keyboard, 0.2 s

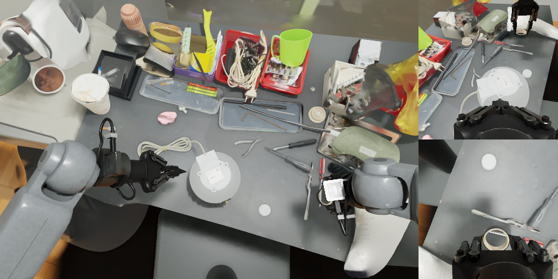R 312 932 65, 0 100 -1, -14 1 99, 48. L -62 826 117, 70 71 9, 12 1 -99, 0. Camera 1003, 0 97 23, 100 0 0

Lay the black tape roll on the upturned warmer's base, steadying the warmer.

R> a50 r33 w10 e10 j1 x16 L> d18 f13 w1
